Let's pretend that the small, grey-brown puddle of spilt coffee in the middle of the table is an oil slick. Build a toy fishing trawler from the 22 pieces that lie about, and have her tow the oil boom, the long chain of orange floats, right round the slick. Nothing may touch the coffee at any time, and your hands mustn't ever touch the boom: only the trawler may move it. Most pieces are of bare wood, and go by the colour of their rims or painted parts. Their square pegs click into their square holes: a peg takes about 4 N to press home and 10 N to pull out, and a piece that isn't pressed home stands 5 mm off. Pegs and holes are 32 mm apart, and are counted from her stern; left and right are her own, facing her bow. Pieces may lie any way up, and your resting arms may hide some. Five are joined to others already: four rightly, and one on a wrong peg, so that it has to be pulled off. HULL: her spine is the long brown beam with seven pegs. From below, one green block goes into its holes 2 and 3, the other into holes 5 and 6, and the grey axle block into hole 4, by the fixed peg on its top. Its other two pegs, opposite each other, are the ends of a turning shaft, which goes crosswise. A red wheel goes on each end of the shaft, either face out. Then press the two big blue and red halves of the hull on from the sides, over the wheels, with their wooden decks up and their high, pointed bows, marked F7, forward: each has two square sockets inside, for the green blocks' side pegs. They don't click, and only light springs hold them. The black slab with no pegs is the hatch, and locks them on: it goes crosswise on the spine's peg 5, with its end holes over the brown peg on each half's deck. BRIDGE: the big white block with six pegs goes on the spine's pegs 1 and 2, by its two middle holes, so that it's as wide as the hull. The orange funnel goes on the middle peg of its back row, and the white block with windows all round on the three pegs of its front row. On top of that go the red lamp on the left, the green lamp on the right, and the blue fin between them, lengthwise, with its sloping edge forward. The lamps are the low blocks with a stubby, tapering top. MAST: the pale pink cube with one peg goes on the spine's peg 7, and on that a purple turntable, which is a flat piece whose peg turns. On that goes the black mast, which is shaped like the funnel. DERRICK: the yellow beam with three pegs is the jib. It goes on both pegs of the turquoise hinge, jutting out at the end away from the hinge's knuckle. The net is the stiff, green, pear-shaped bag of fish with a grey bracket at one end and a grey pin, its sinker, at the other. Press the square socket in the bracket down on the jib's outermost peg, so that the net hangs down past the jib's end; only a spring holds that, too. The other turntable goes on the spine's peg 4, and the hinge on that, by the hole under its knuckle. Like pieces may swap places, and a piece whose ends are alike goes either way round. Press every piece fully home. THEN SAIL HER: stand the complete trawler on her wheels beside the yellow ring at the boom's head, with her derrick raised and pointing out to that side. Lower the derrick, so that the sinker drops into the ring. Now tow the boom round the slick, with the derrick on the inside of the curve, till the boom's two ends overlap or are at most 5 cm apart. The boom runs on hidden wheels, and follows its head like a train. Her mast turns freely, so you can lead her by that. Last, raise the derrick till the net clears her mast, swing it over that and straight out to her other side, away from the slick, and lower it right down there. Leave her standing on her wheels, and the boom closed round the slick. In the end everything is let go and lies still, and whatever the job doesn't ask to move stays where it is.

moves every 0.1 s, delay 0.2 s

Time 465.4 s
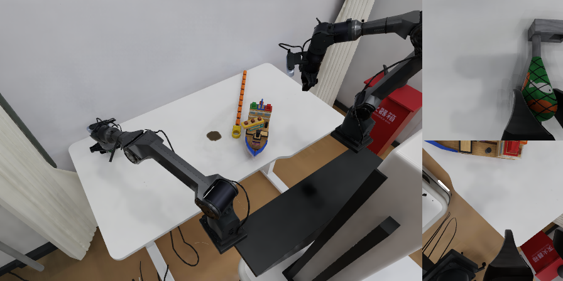C549 R585659461505598517508482598049 L387727436481591537589500546035

R469507483486501505500 L482475487496499515490
R464508481485501506500 L481483484495500517490
R465507483486501506500 L484489485495501515490
R463507482485502507500 L486489487496503517490
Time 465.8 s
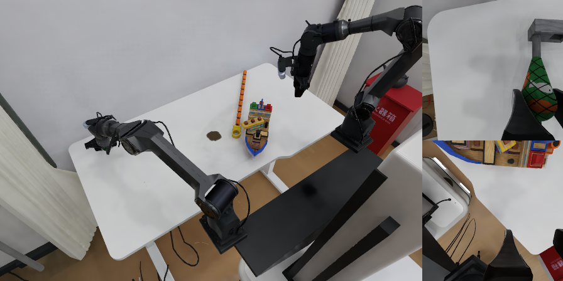C549 R577663455504600501511499599050 L384720431471591531588513546035

R459507482484503508500 L488488490496506518490
R462506484486503508500 L490488493498506517490
R461506484486503508500 L495488498499509516490
R458507483485504509500 L500488501501512515490
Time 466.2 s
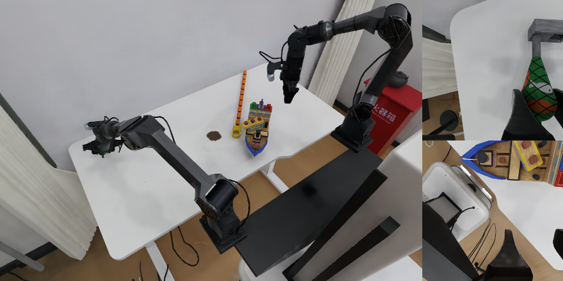C549 R567667449500598482514517597050 L382720425458587525587530540035

R461506485487504508500 L501488503502512513490
R459506486487505508500 L508488507503514512490
R456506486486505509500 L514488510504516511490
R460505488487505509500 L514489511504515510490
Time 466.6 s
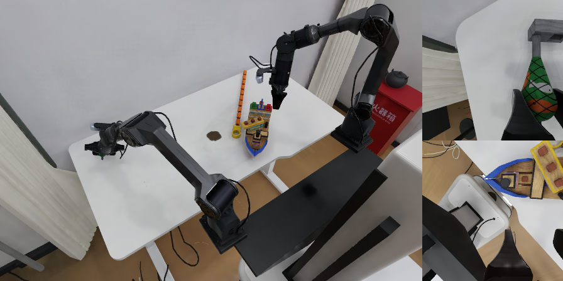C549 R556670443494594467518534592050 L383720424451582529586541529035

R458505488487506509500 L520490513505517508490
R456506488486507509500 L526490514506518505490
R459505490488506508500 L526490514507516503490
R459505491488507508500 L532491514508517501490
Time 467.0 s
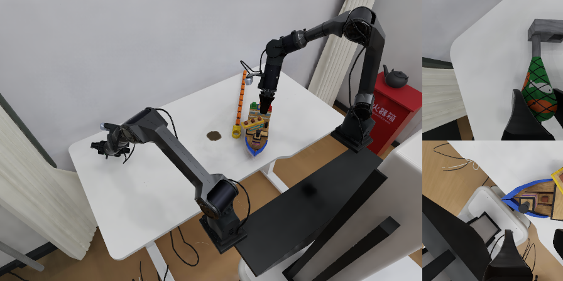C549 R544674439485587453521549585050 L389720426450578539586548515035

R456506493487509509500 L537491514508518499490
R459506494489508509500 L536492513508516499490
R460507496489509509500 L539492511508515497490
R459507497489509508500 L542491510508515496490
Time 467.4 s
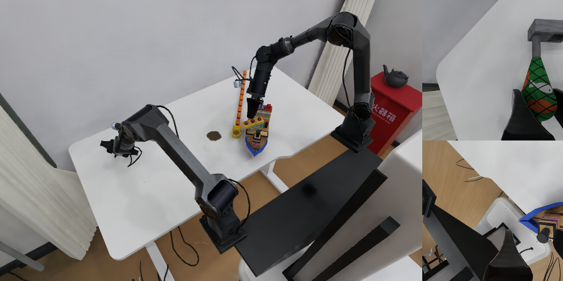C549 R533678435477578442525562574050 L400720429459575551588547501035

R459507498490510508500 L542491509508515495490
R460509500490510508500 L544490508508515494490
R461510501490511508500 L545490506508515493490
R461510502490511508500 L547490505508515492490
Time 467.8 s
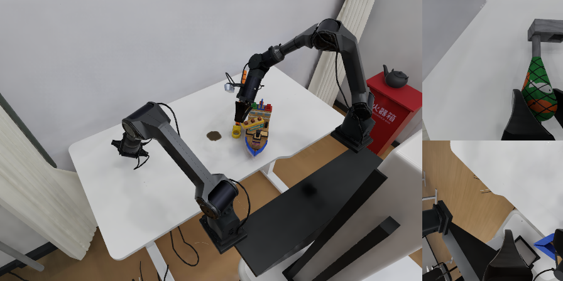C549 R521682434466569436529572563050 L413719431472574561590543489035

R462510504491511508500 L548489503507514491490
R464511505492511507500 L549488501507513491490
R465511506492512507500 L549487500507513490490
R475506505495509506500 L535489500506509493490
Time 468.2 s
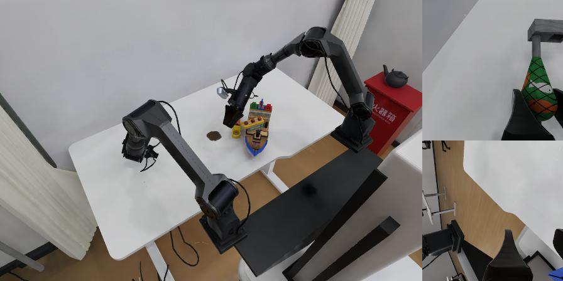C549 R511688433455559433532581550050 L427718431489572568590536477035

R481503504497506505500 L535488499506509492490
R484500504499505505500 L538486497506510491490
R483501504499505504500 L546485495506511489490
R486500504499504504500 L535487497505508491490
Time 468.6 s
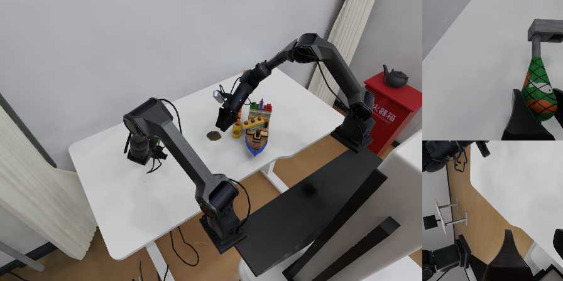C549 R505693434448553434535585541050 L439717430502570571590529469035

R490497504500502503500 L535486495505508490490
R493495503501501503500 L539484494505509489490
R494494503501501503500 L545483491506510487490
R494495502501501503500 L535485493505508490490
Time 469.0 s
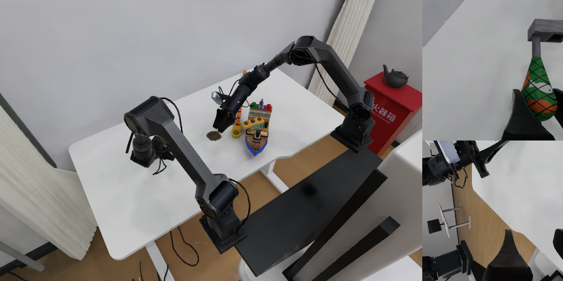C549 R502694434445552434535586538050 L450714428516567573589522461035

R494495502501501503500 L535484492505507490490
R495495502 L538482490504508489490
R497496502 L544480488504509486490
R498498501 L535483491504507489490
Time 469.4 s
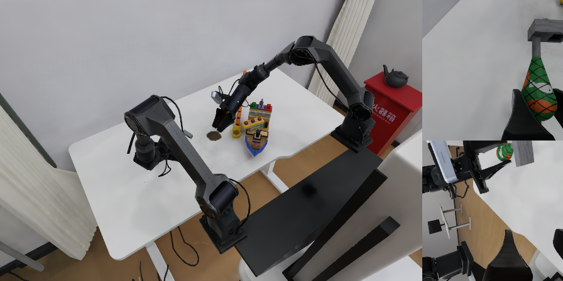C549 R501694435444551435534586538050 L461711426529562573587514453035

R499498500 L532486491504507489490
L530488491504506490490
L530488490503506489490
L528490490503505490490
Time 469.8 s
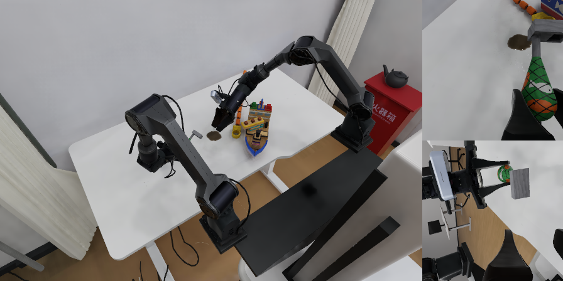C549 R501693435443551435533586538050 L471708423541557571584507446035

L525491491502505491490
L520493493502503492490
L515497495502502493490
L512501496502501494490
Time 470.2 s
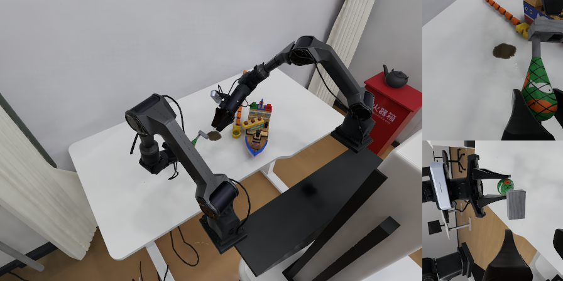C549 R501693435443551435533586539050 L477706421548553570581502442035

L511504496501501495490
L510504497502501496490
L509504498502501497490
L507502498502501497490
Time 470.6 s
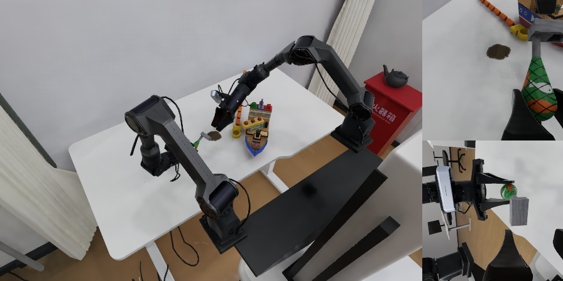C549 R501693435443551435533586539050 L479708419551552569581499441035

L506500499502500497490
L505497500502500497490
L504496501503500497490
L504496501503499497490
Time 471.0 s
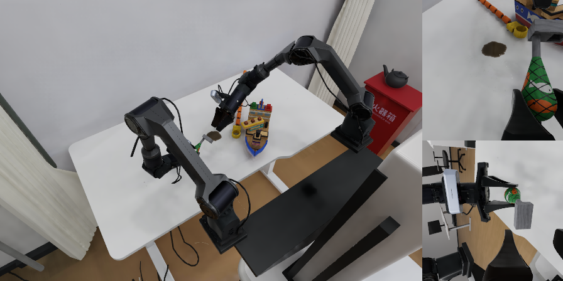C549 R501693435443551435533586539050 L481710418552552568580497440035

L503495501503499497490
L502496501
L501497500
hold
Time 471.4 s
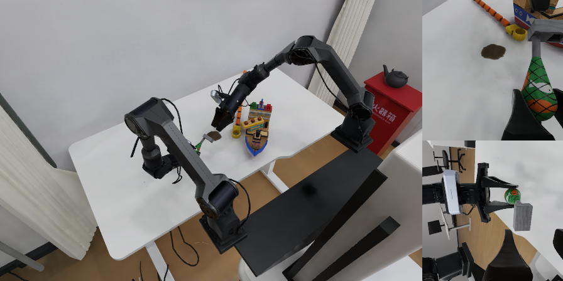C549 R501693435443551435533586539050 L481710419553550569580497440035

hold
hold
hold
hold
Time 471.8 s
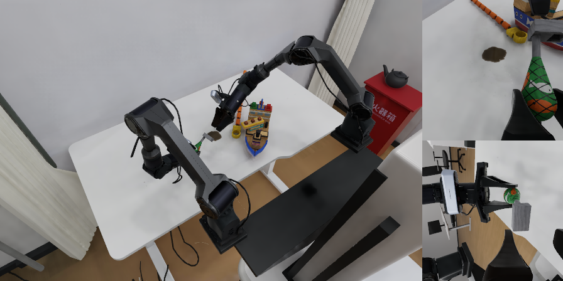C549 R501693435443551435533586539050 L481709419553549569580498440035

R496503495
R492506490
R489509486
R488511486
R489511489500500501500
R490509491
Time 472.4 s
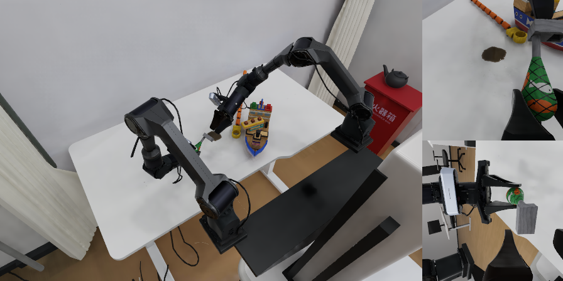C549 R499694432443551435533586539050 L481709419553549569580498440035

R491507494
R492507495
R493506496
R493507496
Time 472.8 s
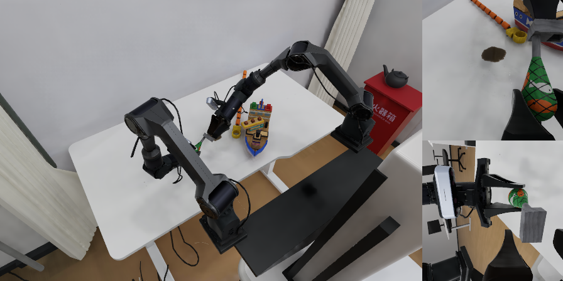C549 R497696428443551435532586539050 L482709419553549569580497440035

R493507495
R494505497
R496504499
R497503501
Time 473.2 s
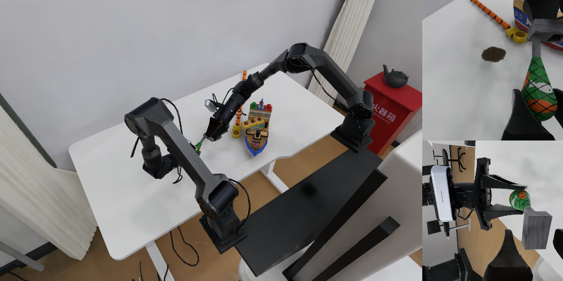C549 R495698426443551435532586539050 L482709419553549569580497440035

R498503501
R498503501500501500460
R499502501500501500460
R499501501500501500465
